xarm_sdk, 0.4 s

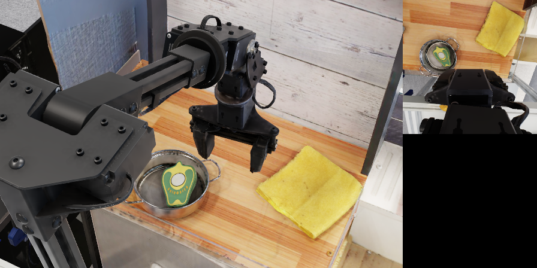R 257 -4 134, 0 -2 -100, 13 -99 2, 51. Camera -162 -193 684, 58 32 -75, 48 -88 0
arm.set_servo_cartesian([256.6, -3.6, 134.4, 178.7, 0.0, 7.4])
arm.set_gripper_position(850)

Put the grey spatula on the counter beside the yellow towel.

arm.set_servo_cartesian([272.4, 102.7, 98.6, 178.6, 2.1, -3.9])
arm.set_gripper_position(543)
